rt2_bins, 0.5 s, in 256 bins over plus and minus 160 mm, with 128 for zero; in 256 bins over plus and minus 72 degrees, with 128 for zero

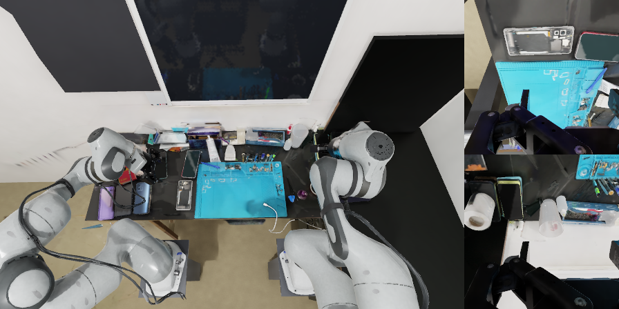R 346 -361 389, 46 1 -89, 0 100 1, 88. L 333 305 214, -1 -41 -91, 100 -4 0, 87. Camera -93 -15 1203, 46 1 -89, -1 -100 -2

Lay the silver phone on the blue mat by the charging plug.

0 128 128 128 128 128 128 0 123 106 59 132 128 52 0
